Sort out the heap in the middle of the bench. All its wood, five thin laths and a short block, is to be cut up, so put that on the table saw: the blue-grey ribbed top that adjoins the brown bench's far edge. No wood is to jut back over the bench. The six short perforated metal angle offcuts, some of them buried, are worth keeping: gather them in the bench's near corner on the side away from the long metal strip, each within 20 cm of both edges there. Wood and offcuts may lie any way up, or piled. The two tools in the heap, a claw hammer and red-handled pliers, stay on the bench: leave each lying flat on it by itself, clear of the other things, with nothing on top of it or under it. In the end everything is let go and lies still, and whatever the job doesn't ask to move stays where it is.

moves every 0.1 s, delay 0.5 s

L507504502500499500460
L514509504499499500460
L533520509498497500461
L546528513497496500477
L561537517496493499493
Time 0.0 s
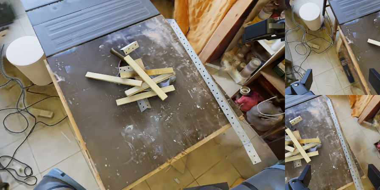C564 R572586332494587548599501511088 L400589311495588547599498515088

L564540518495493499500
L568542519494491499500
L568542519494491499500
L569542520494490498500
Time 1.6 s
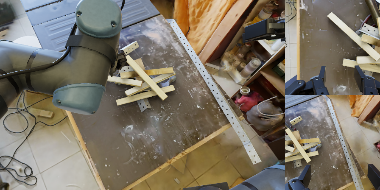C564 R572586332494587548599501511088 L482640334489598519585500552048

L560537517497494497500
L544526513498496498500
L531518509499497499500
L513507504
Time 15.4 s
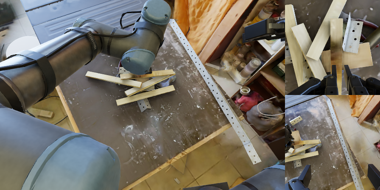C564 R572586332494587548599501511088 L508669362493599509483490598028

L499510499
L500506499
L500503499500500500463
L500503499500500500463
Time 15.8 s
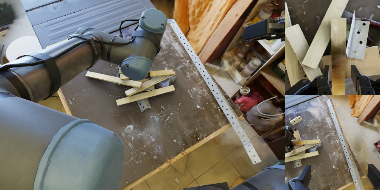C564 R572586332494587548599501511088 L508680363493599509483490598037

L500503499500500500464
L500502499500500500476
L499502499499500500476
L499502499499500500476
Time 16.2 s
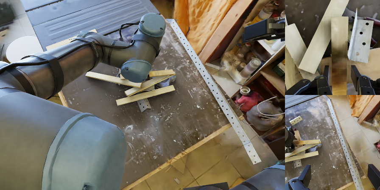C564 R572586332494587548599501511088 L508681363493599509483490598037

L499496499
L500490500
L500475500
L501463501
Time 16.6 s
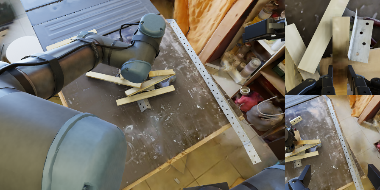C564 R572586332494587548599501511088 L508682363493599510483489598025

L501464501
L500474501
L500487500
L500493500
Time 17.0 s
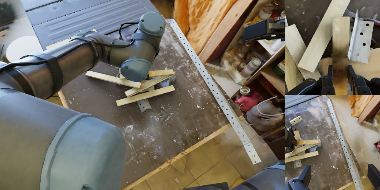C564 R572586332494587548599501511088 L507679363493599508483491598025

hold
hold
hold
hold
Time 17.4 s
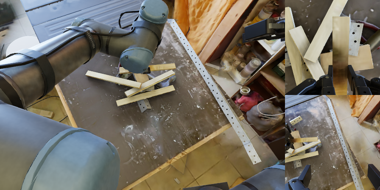C564 R572586332494587548599501511088 L507669363493599509483490598025

hold
L494500504
L488500508500499500490
L470500520500498500490
L458501528500496499490
L442502537499495499490
L437503540498494499490
L432502543497494499490
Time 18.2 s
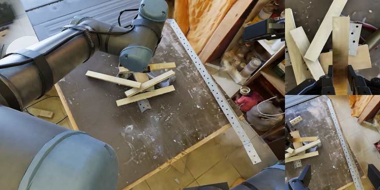C564 R572586332494587548599501511088 L506668364493599509483490598025

L433503542497493499490
L432503542498493498490
L433503542498492498490
L432503543498492498490
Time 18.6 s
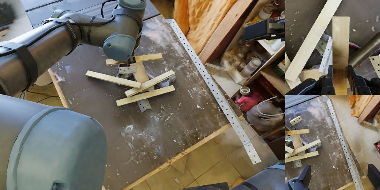C564 R572586332494587548599501511088 L488668376494599508477491597025

L433503543498492498490
L433503542498493498490
L433503542498493498490
L433505542497493498490
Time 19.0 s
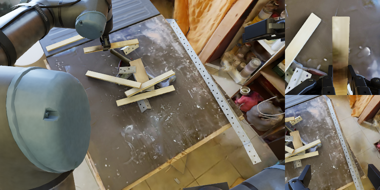C564 R572586332494587548599501511088 L463668391495600505469494595025

L433507542498493498490
L444520535498494499490
L455533528499495499490
L473545516498496499490
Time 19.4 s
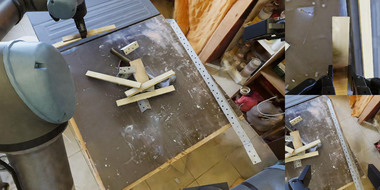C564 R572586332494587548599501511088 L439668407497600503460496592025

L482547511499497499490
L493541504
L496534502
L500524499
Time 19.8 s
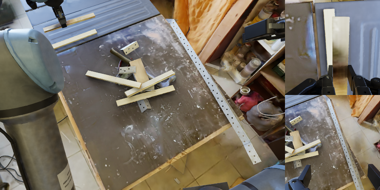C564 R572586332494587548599501511088 L418673420499600501453499588025

L500521498
L500512498499500500514
L500509498499500500511
L500505499499500500511
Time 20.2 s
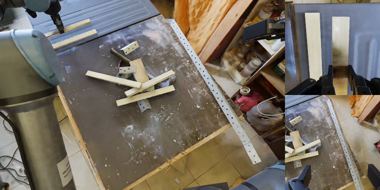C564 R572586332494587548599501511088 L414686424500600500451499587025

L500504500500500500505
L500503500
L501503499
L501502499
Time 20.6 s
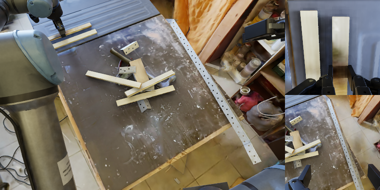C564 R572586332494587548599501511088 L414690423500600500451500587031

L501502499
hold
hold
hold
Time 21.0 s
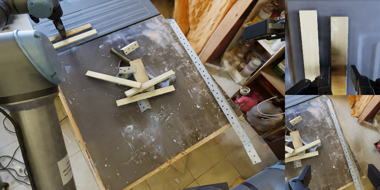C564 R572586332494587548599501511088 L414691423499600500451500587036

L500493500500501499500
L500486500500502499500
L501465499501506498500
L501448499502510498500
L512445485502514497500
L523453473502516497500
L538473456501519496513
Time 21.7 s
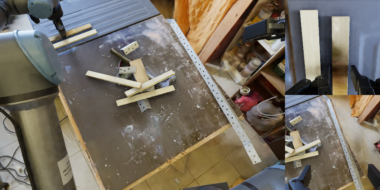C564 R572586332494587548599501511088 L414691423500600500451500587036

L546486450502521496513
L550498443501523495512
L551497443502523495500
L550498444501523495500
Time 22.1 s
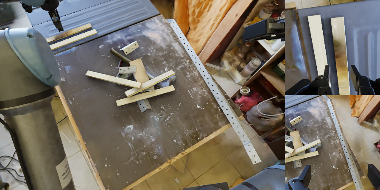C564 R572586332494587548599501511088 L418674418504600501465501594036

L551498443501523495500
L550499443500522495500
L550499443500521495500
L546498448500517497500
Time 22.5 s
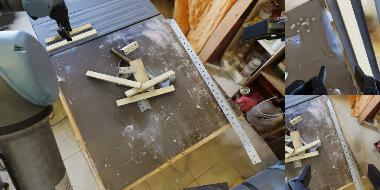C564 R572586332494587548599501511088 L435672399510600500492501600049

L542498453500514497500
L530498467500509498500
L520499477500506498500
L508499491
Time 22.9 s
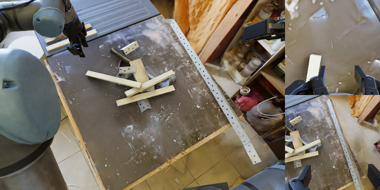C564 R572586332494587548599501511088 L453672378516599496519500598049

L503499495
hold
hold
hold
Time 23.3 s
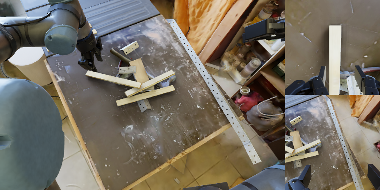C564 R572586332494587548599501511088 L464672366518598494532500595049

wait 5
L501506500
L503512499
L505528498500500501500
L508539496
L507541497
L506534497
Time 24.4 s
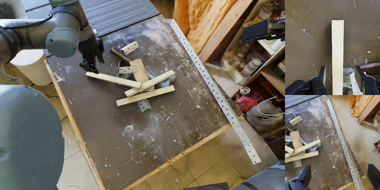C564 R572586332494587548599501511088 L466672364518598494533500594049

L504524498
L504518498
L502509499
L501505499
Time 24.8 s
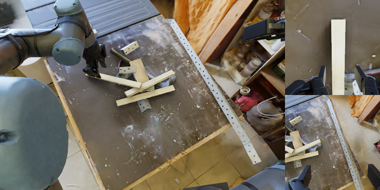C564 R572586332494587548599501511088 L468683363517598494533499594049

L501502499499499501460
L501502499500499501460
L501502500500500500460
L500501501500500500469
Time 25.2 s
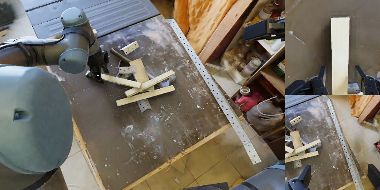C564 R572586332494587548599501511088 L469689363517598494533500594049

L500500500499500500474
L499500499499500500474
L500495499500500500474
L500490500
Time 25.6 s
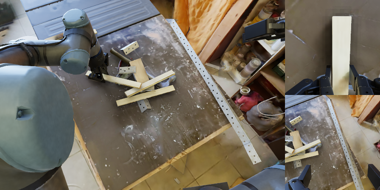C564 R572586332494587548599501511088 L469690363517598495533500595027

L500475500
L500463501
L500452501
L500450502
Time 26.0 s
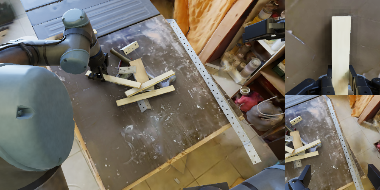C564 R572586332494587548599501511088 L469690363517598494533500594027

L500461501
L500472502
L500488501
L500492501
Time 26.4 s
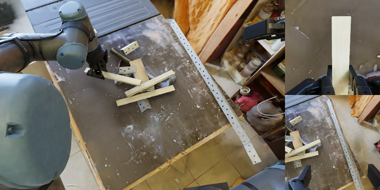C564 R572586332494587548599501511088 L469681362517598493533501594027

L500498500
L500498500
hold
hold
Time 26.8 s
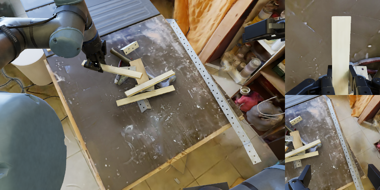C564 R572586332494587548599501511088 L469668362517598494533500594027

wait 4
L495500506
L490500511500498501490
L476500526500494501490
L466501536500490502490
L454501550501486502490
L450502555501484504490
L446502558500481504490
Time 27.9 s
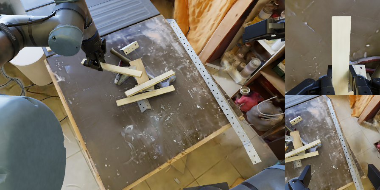C564 R572586332494587548599501511088 L468668364517598494532500595027

L445502558500480504490
L445502558500478504490
L445502558500478505490
L446503558499478505490
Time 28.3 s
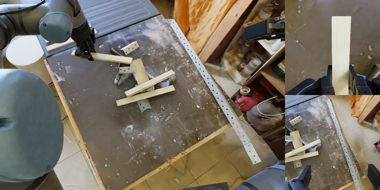C564 R572586332494587548599501511088 L456667377515599497520500598027

L445503557498479504490
L446507557498480504490
L447510556498480504490
L458525544499483503490
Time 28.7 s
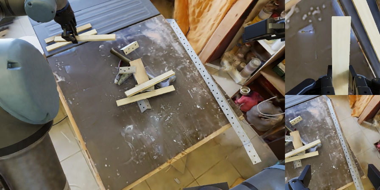C564 R572586332494587548599501511088 L434667401509600501491500600027

L467536534499486502490
L481546518499490502490
L486546514499491502490
L494541504499494501490
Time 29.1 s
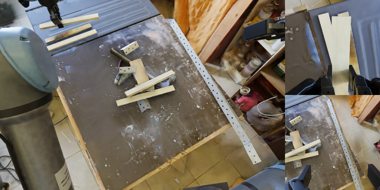C564 R572586332494587548599501511088 L415668421503600501466500594027

L497534502
L498522500
L499519500
L499512499499500500514
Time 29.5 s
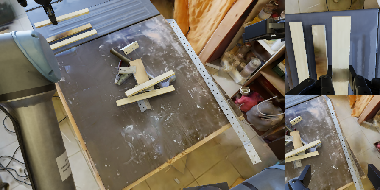C564 R572586332494587548599501511088 L406682431500600501452500588027

L499508499499500500511
L499504499500500500511
L500502500500500500505
L500502500
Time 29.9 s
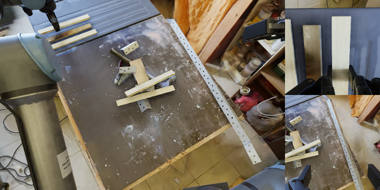C564 R572586332494587548599501511088 L406690432500600500450500587027

hold
L500502500
L500503499
L500502499
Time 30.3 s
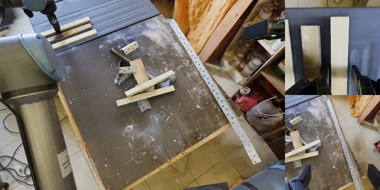C564 R572586332494587548599501511088 L406692431500600500450500587038

hold
hold
hold
L500492500
L500484500
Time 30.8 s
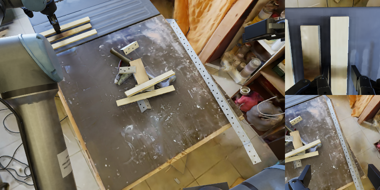C564 R572586332494587548599501511088 L406692431500600500450500587038

L500461500
L501443500499500500500
L514436488
L526441477498499500500
L545463459498499500511
L552479453497499499511
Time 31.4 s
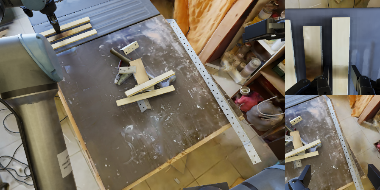C564 R572586332494587548599501511088 L406688431500600499450501587038

L560495445497500499510
L559495447497499499500
L560498446497499500500
L559498447497499500500
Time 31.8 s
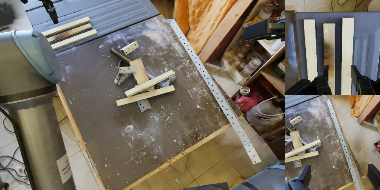C564 R572586332494587548599501511088 L413668424500600497450503586038

L560498446497500500500
L559498446497499499500
L559498446497499499500
L559498446497499499500
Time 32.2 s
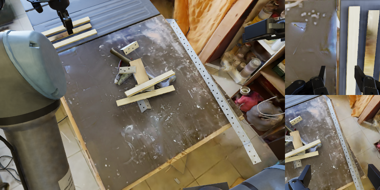C564 R572586332494587548599501511088 L434668404501600492449508586048

L560498446497500500500
L560498446497499500500
L559499446
L559499446498499499500
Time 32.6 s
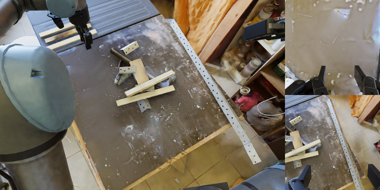C564 R572586332494587548599501511088 L455668385502599488448512585048

L555499449
L552499453498500499500
L537499466
L526499477
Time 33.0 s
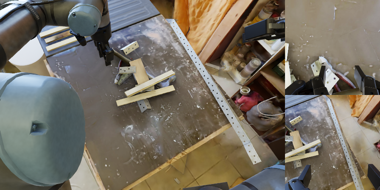C564 R572586332494587548599501511088 L477668365502599484447515584048

L510498490
L505498496
hold
hold
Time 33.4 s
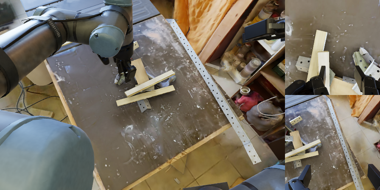C564 R572586332494587548599501511088 L495668348503598481447517583048

hold
L501505499
L501511497
L501526495
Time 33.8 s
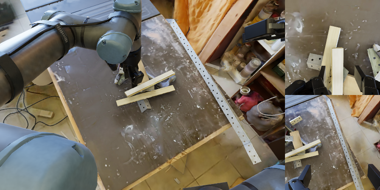C564 R572586332494587548599501511088 L498668346503598482447517583048

L501537492499500500500
L501538492
L502531493
L501522496
L501517497
L500509498
L501505498
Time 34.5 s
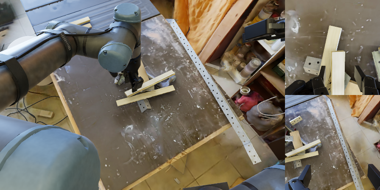C564 R572586332494587548599501511088 L498678344503598481447518583048

L501502499499500500460
L501502499499500500460
L500502499499500500460
L500501500500500500470
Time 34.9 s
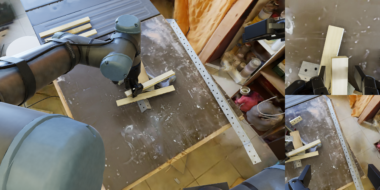C564 R572586332494587548599501511088 L498684343503598481447518583048

L500501500500500500473
L500501500500500500473
L500496500500500500473
L500491500
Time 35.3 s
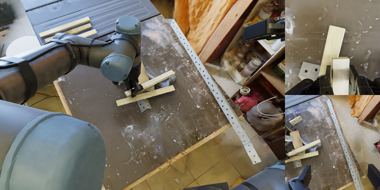C564 R572586332494587548599501511088 L498684342503598480447518583028

L500478500
L500468501
L500460501
L500459501
L500467502
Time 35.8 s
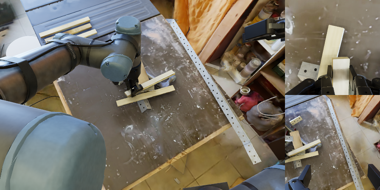C564 R572586332494587548599501511088 L498684342503598480447518583028

L500476501
L500489501
L500494501
L500498501
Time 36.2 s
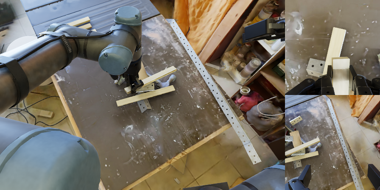C564 R572586332494587548599501511088 L498672342503598480447519583028

L500498501
L500498501
L500498501
hold
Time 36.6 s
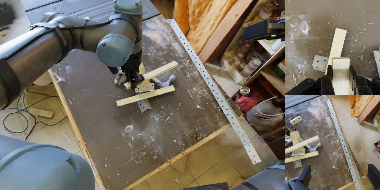C564 R572586332494587548599501511088 L498667342503598480447518583028

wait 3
L494500504
L488500509
L472500520501500500490
L461501528
L447502539502500501490
L441502543503501501490
